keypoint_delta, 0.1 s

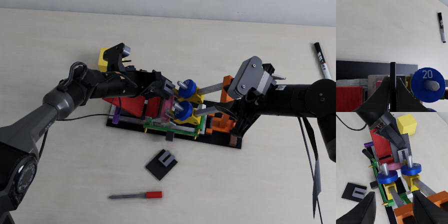R 120 686 335, -64 68 36, 48 -1 88, 39. L -32 812 441, 69 62 36, 70 -70 -13, 5. Camera 951, 0 91 41, 100 0 0

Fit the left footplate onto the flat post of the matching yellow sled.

R500500500498500496502500504 L503505498498503500505497498
